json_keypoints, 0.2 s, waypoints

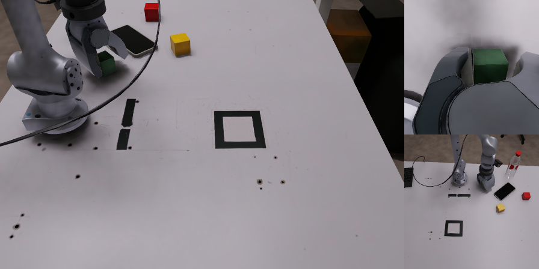R 47 174 26, -1 -1 -100, 76 64 -1, 62. Camera 271 -511 484, 2 70 -72, 100 -3 0
{"arm": {"points": [48.1, 174.7, 146.4, 16.0, 147.1, 26.8, 78.7, 200.0, 25.9]}}

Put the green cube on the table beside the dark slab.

{"arm": {"points": [45.2, 172.0, 165.5, 13.0, 144.8, 45.8, 76.1, 198.1, 45.2]}}
